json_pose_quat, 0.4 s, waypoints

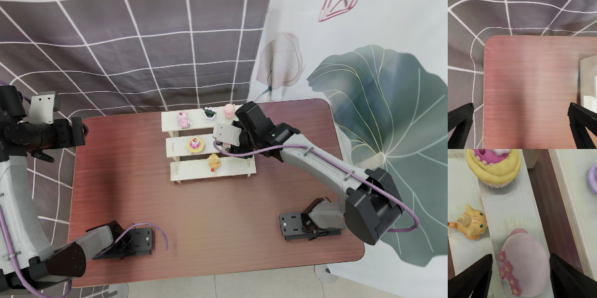R 267 -71 143, 30 49 -82, 95 -24 21, 54. L 273 354 309, 46 -1 -89, 1 -100 1, 90. Camera -31 -33 941, 32 -2 -95, -10 -100 -1
{"right": {"position": [0.267, -0.071, 0.143], "rotation": [0.096, -0.732, -0.610, -0.288], "gripper": 0.054}, "left": {"position": [0.273, 0.354, 0.309], "rotation": [0.004, 0.972, 0.004, 0.235], "gripper": 0.090}}

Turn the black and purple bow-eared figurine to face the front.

{"right": {"position": [0.261, -0.082, 0.167], "rotation": [0.092, -0.728, -0.609, -0.301]}}
